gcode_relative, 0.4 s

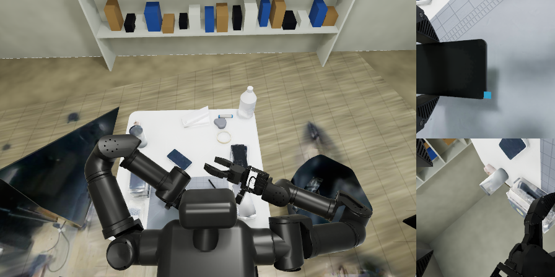R 390 -3 262, 51 86 -6, -63 42 65, 108. L 294 157 65, 27 16 -95, -80 59 -13, 74. Camera -138 -15 1227, 56 0 -83, -2 -100 -2

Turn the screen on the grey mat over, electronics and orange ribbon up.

T2 G91 G1 X53.4 Y-16.0 Z62.1 A-9.9 B-11.3 C3.7 S32.8
